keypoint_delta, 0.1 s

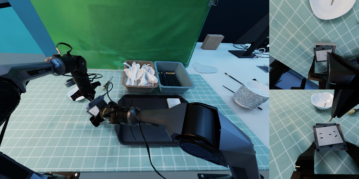R -173 490 280, -52 73 45, 64 -1 77, 88. L -224 428 324, 0 100 -3, 66 3 75, 5. Camera 521, 2 73 68, 100 -2 0

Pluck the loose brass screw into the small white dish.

R500500500503500504497500497 L501497500497499502503500509
